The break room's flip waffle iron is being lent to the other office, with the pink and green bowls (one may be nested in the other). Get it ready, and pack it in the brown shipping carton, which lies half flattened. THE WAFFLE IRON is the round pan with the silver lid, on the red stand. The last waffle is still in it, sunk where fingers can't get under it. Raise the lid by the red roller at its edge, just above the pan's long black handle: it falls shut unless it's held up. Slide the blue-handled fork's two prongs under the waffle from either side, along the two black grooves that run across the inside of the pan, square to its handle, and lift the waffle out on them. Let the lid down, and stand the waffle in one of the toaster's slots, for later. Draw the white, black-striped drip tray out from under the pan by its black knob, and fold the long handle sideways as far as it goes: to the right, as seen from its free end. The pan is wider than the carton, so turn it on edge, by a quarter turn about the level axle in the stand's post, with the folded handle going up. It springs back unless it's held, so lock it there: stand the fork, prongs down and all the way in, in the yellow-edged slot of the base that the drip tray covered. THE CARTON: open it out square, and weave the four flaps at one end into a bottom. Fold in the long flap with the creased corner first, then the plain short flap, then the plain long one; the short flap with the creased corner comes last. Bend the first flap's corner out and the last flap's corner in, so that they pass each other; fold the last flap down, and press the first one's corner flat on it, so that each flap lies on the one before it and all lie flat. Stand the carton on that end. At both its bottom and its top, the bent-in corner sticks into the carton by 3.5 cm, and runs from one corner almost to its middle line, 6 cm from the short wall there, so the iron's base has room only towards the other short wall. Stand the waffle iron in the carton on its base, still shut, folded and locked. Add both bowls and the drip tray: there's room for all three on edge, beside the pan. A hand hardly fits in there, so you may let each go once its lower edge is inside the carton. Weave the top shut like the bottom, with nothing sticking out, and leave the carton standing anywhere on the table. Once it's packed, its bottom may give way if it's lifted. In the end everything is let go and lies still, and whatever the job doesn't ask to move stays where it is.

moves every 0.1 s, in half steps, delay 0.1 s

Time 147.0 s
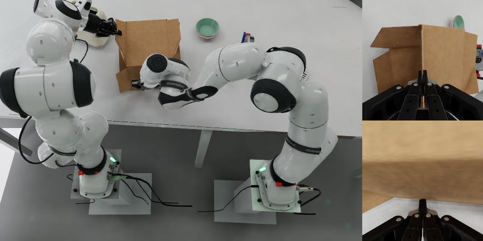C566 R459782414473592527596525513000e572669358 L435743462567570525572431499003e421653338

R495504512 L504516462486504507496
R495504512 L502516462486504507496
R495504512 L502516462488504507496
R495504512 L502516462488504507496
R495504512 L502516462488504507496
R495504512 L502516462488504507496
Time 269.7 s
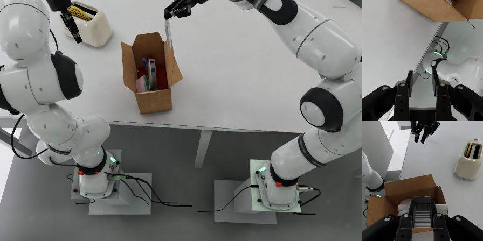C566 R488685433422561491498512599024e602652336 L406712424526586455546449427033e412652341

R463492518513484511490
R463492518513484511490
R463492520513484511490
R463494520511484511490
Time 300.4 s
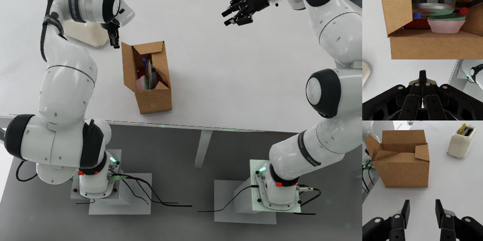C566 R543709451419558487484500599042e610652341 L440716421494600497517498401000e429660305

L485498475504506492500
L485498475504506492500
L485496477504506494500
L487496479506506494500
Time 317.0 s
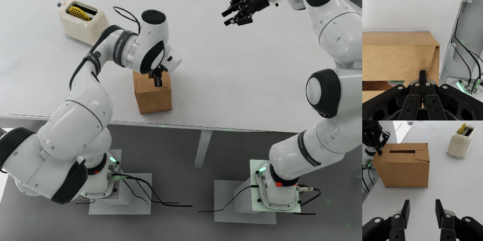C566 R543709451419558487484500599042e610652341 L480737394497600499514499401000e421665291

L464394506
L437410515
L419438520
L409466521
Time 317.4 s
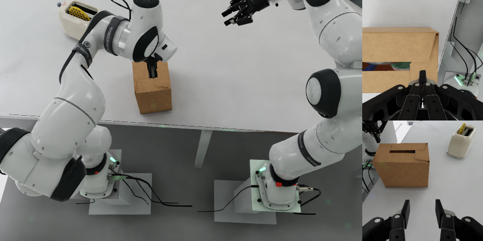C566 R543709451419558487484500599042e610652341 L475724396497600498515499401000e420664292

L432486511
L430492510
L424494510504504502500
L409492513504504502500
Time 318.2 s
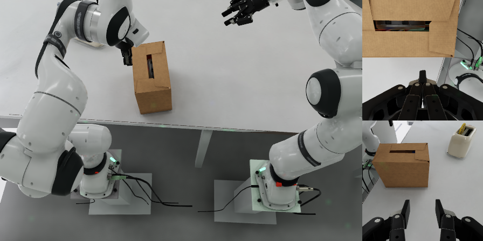C566 R543709451419558487484500599042e610652341 L453718403497600497516498401000e417664292

L432496503506506500500
L430496504504506500500
L426496506504506500500
L420494508504506500500
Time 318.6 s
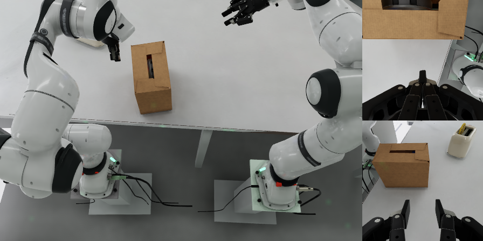C566 R543709451419558487484500599042e610652341 L442715406496600498516498401000e417663292

L436496505504504498500
L444496503504506498500
L454498500504506500500
L458498500504506500500
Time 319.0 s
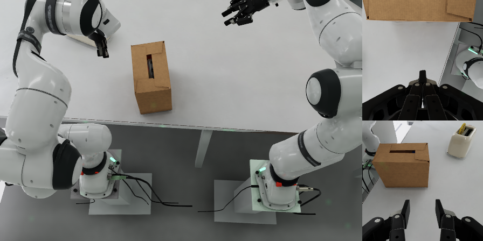C566 R543709451419558487484500599042e610652341 L432714408497600498516498401000e416663293

L464498500502506500500
L468498500502506500500
L474498499502506500500
L480498499502508500500
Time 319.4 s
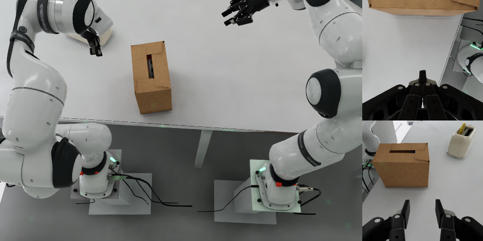C566 R543709451419558487484500599042e610652341 L426713409497600498517499401000e416663293

L482498501502508500500
L482498501502508500500
L482498501502506500500
L488498501502506500500
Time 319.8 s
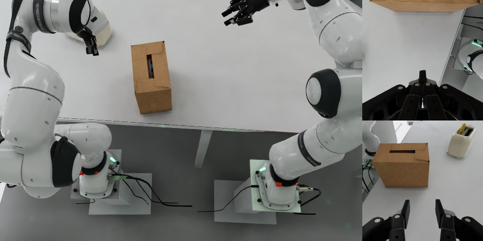C566 R543709451419558487484500599042e610652341 L423713410496600498516499401000e416663293

L494498500502506500500
L498500500502508500500
L500500500502508500500
hold
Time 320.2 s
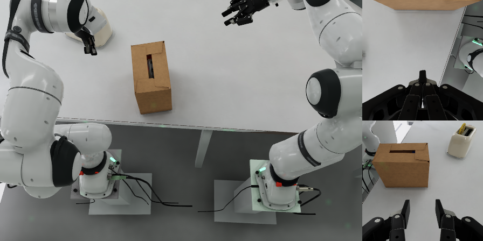C566 R543709451419558487484500599042e610652341 L422713410496600498516499401000e416663293

hold
hold
L500500500502504500540
L500500500502502500540
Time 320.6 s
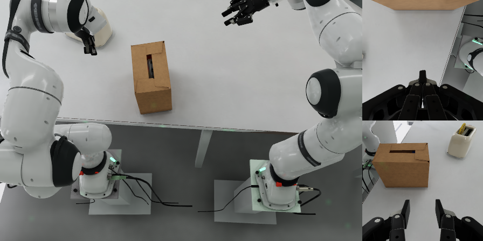C566 R543709451419558487484500599042e610652341 L422713410496600498515499401001e416663293

L500500500502502500540
L500500500502502500540
L500500500502502500540
L500500500502500500539
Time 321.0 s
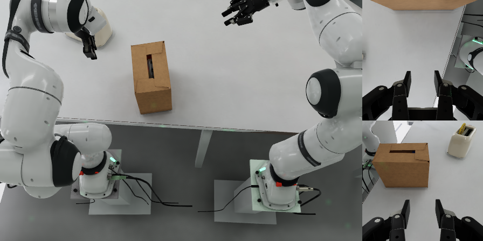C566 R543709451419558487484500599042e610652341 L422713410496600498514499401047e416663293

L500500500502500500526
L500500500502500500514
hold
hold
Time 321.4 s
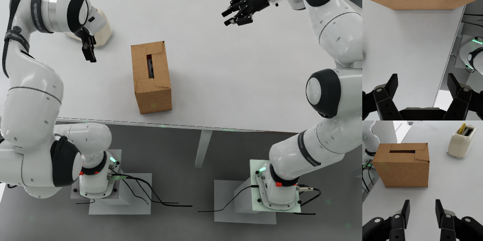C566 R543709451419558487484500599042e610652341 L421713410496600499514499401079e416663293

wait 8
L502504500
L502504500
L502504500
L502504500
hold
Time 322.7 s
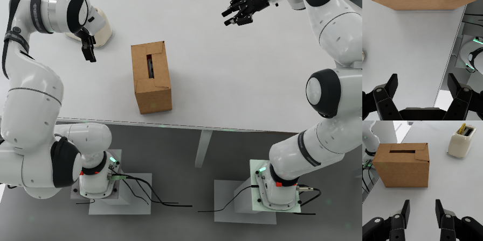C566 R543709451419558487484500599042e610652341 L421712410496600499514500401079e416663293

hold
hold
hold
hold
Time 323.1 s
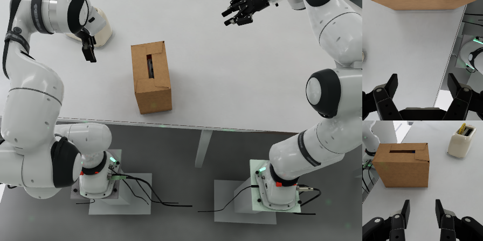C566 R543709451419558487484500599042e610652341 L421713410496600499514500401079e416663293

hold
hold
hold
hold
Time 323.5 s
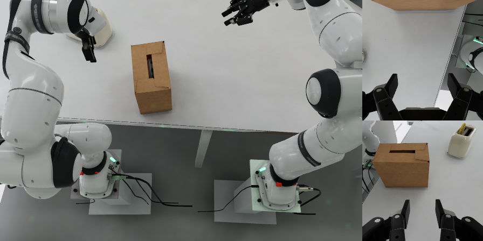C566 R543709451419558487484500599042e610652341 L421713410496600499514500401079e416663292

hold
hold
hold
hold
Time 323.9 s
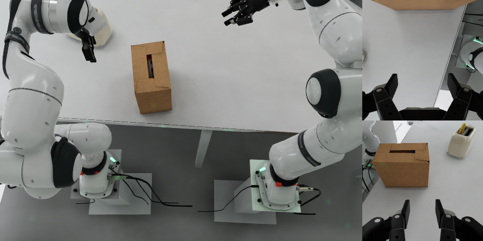C566 R543709451419558487484500599042e610652341 L421713410496600499514500401079e416663292

hold
hold
hold
hold
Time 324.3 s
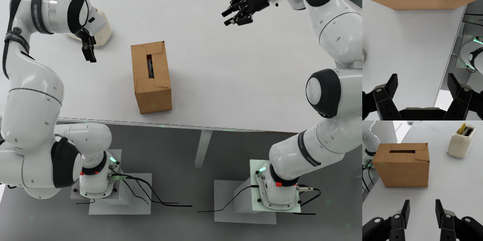C566 R543709451419558487484500599042e610652341 L421713410496600499514500401079e416663292

done
